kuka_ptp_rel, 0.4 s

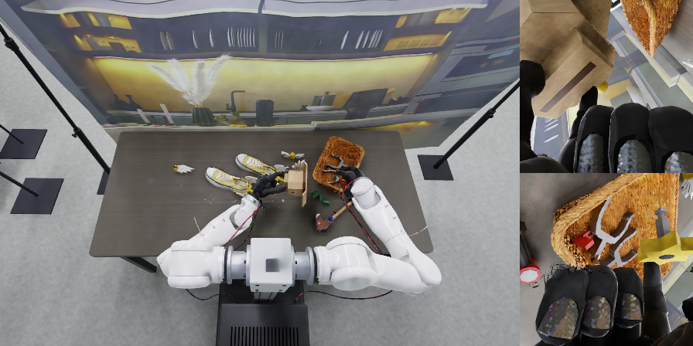R joints -104 -27 87 -111 31 44 -9, 464 -349 182, 58 73 -37, -47 67 58, 38, tips -5 -132 205, 1 -175 197, 2 -128 109, 15 -127 98, 24 -125 89. L joints 81 -64 -37 -94 10 -11 23, 391 -88 221, -10 -97 20, 99 -12 -10, 40, tips -22 133 195, -12 179 190, -18 123 105, -6 123 92, 0 126 80. Camera -151 42 1347, 47 -2 -88, 0 -100 2

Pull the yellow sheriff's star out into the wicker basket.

R: PTP_REL {A1 14.63, A2 6.10, A3 -14.87, A4 2.72, A5 -12.43, A6 2.90, A7 8.01}
R: GRIP(0.0)
L: PTP_REL {A1 -3.92, A2 0.00, A3 2.14, A4 6.33, A5 12.78, A6 -10.26, A7 3.63}
L: GRIP(0.0)
